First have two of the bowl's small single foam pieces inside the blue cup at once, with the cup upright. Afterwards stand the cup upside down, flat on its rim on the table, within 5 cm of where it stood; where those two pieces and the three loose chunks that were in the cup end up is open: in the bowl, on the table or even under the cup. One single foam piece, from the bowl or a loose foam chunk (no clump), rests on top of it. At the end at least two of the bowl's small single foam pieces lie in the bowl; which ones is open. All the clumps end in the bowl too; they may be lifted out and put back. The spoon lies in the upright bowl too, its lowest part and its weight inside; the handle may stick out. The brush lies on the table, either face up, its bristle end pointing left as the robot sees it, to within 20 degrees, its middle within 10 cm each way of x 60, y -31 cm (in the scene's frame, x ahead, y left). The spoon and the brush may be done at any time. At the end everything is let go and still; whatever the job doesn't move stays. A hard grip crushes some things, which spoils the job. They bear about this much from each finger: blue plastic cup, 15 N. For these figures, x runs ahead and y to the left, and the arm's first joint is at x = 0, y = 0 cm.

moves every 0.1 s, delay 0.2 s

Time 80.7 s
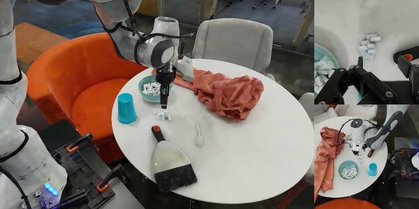C542 R508656415501600498496498400065e453512347

R511533507501489500500
R509527507501491500500
R507519506501493500500
R505515505501495500500
R504512504501497499500
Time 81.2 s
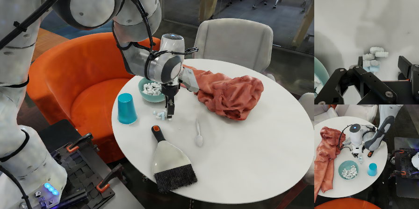C542 R512668416500600499507499400065e463520349

R503511504
R502510503
R501510503
R501510503
R501509503
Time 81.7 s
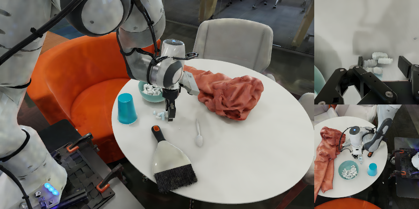C542 R512673416500600498510498401065e466524351

R501506503
R501503503
R502500503
R502499503
R501499502
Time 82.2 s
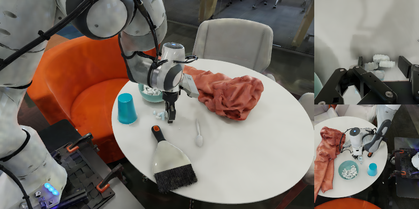C542 R512675416500600499511499401065e467526352

hold
hold
R499500500500500500460
R499500500500500500460
R499500499500500501460
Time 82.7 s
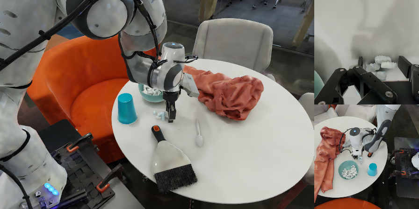C542 R513675417500600499510499401063e467526352

R499500499500500501460
R499500499500500501460
R499500499500500501460
R499500499500500501460
hold
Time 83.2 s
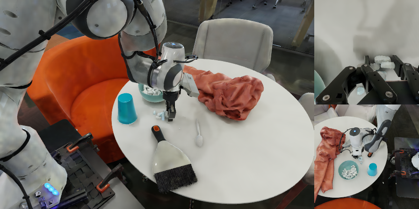C542 R513675417501600499510499401043e467526352

hold
hold
hold
hold
hold
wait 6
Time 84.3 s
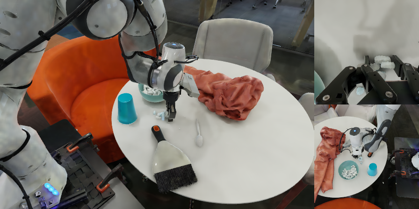C542 R513675417500600500510500400043e467526352

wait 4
R499478502
R499456503
R498437511
R498425515
R494436523499499496490
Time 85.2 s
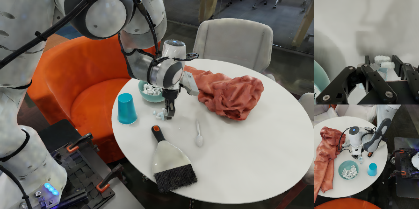C542 R511671419497600500510501400043e466524351

R490452530499499496490
R488468533499500497490
R488482538
R489490542499502498490
R490494545499502498490
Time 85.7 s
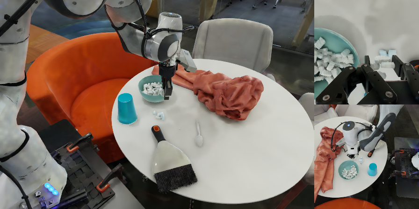C542 R508652430498600501512501401043e457516351

R490496548499503499490
R492497549499503499490
R494497549500503498490
R498512541500503498490
R502524530499502497490
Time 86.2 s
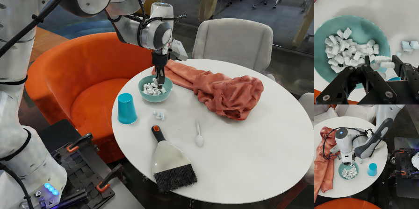C542 R501650446498600500513500401043e457519358

R507527518499502497490
R510530510499502497490
R513527507500502496490
R514524507500502495490
R513520508501502495490
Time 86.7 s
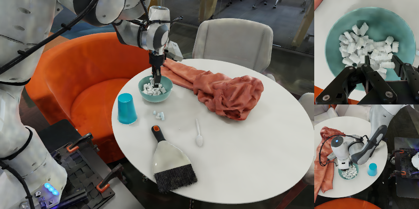C542 R497657454496600499512500401043e461525364

R512514509501502495490
R511511509501502494490
R512510508501502494490
R511510508501501494490
R511511507501501494490
